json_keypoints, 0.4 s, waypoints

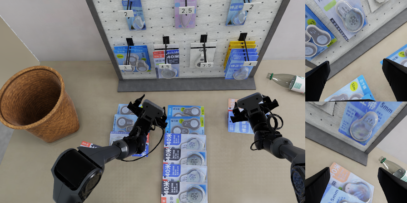R 454 -251 122, 88 4 -47, 25 -89 39, 83. L 432 117 126, 91 -17 -38, -33 -85 -42, 89. Camera 4 -2 927, 48 13 -87, 8 -99 -11
{"right": {"points": [348.0, -255.3, 178.9, 440.8, -205.0, 102.2, 466.3, -296.1, 142.0]}, "left": {"points": [322.5, 137.8, 171.6, 413.5, 71.0, 103.8, 449.8, 162.9, 149.0]}}

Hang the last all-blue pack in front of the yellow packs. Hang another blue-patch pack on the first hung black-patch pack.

{"right": {"points": [339.4, -279.5, 203.0, 386.9, -251.7, 84.7, 451.4, -307.2, 142.0]}, "left": {"points": [261.2, 203.6, 193.3, 312.6, 151.5, 83.6, 385.6, 198.2, 150.1]}}
